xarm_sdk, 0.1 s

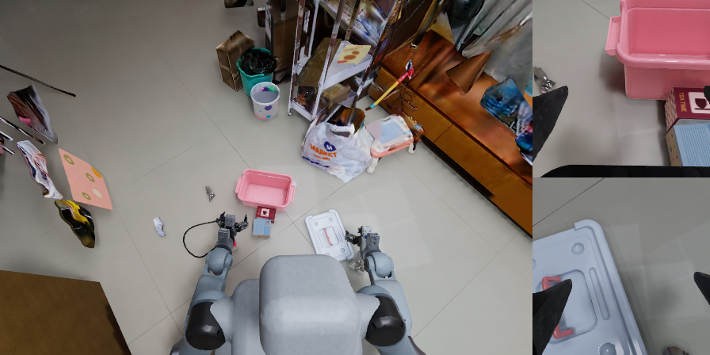R 345 -374 163, 63 -3 -78, -4 -100 0, 95. L 427 212 240, 82 -12 -56, -15 -99 0, 101. Camera 32 57 1492, 42 0 -91, -2 -100 -1
right.set_servo_cartesian([345.3, -373.5, 163.4, 180.0, -39.1, -2.3])
right.set_gripper_position(799)
left.set_servo_cartesian([427.4, 211.8, 240.3, -179.8, -55.9, -8.8])
left.set_gripper_position(850)

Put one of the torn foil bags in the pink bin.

right.set_servo_cartesian([322.5, -386.2, 145.3, 180.2, -30.5, -14.0])
right.set_gripper_position(746)
